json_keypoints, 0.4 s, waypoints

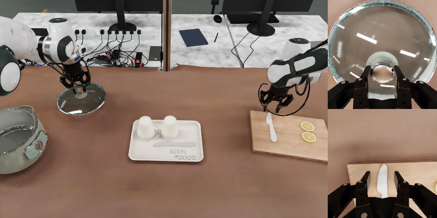R 621 -476 53, -2 0 -100, -19 -98 1, 50. L 698 423 88, 0 -1 -100, 38 -93 0, 41. Camera -208 6 874, 71 1 -71, 2 -100 0
{"right": {"points": [623.5, -475.3, 173.2, 628.2, -441.5, 53.0, 614.6, -510.1, 53.5]}, "left": {"points": [698.3, 423.2, 208.2, 709.6, 394.2, 88.3, 686.5, 450.8, 88.1]}}

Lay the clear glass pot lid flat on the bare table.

{"right": {"points": [491.6, -460.2, 170.5, 498.1, -426.0, 50.4, 485.4, -495.4, 50.6]}, "left": {"points": [698.2, 422.9, 208.3, 701.9, 412.6, 88.3, 693.9, 432.1, 88.2]}}
